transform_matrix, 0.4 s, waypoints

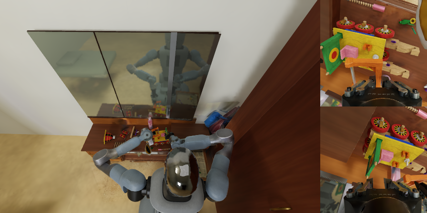R 526 37 197, 72 27 -64, -45 88 -14, 25. L 532 174 162, 53 -11 -84, -25 93 -28, 13. Camera -124 76 1340, 66 2 -75, 3 -100 0
right matrix: -0.529 -0.454 0.717 0.526 -0.389 0.880 0.271 0.037 -0.754 -0.136 -0.643 0.197; gripper: 0.025
left matrix: -0.808 -0.252 0.532 0.532 -0.360 0.927 -0.108 0.174 -0.466 -0.279 -0.840 0.162; gripper: 0.013

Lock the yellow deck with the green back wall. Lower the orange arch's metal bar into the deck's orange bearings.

right matrix: -0.783 -0.248 0.571 0.538 -0.215 0.969 0.125 0.029 -0.584 -0.024 -0.812 0.188; gripper: 0.026
left matrix: -0.764 -0.188 0.617 0.531 -0.196 0.979 0.055 0.176 -0.615 -0.079 -0.785 0.148; gripper: 0.000
